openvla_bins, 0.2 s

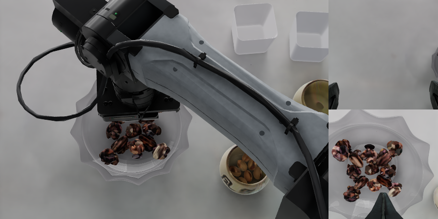R -32 2 710, 1 33 94, 100 -7 1, 0. L -315 -51 510, 0 -15 99, 100 0 1, 98. Camera 772, 0 -32 -95

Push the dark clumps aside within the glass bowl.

122 134 137 128 128 125 0 128 128 128 128 128 128 255
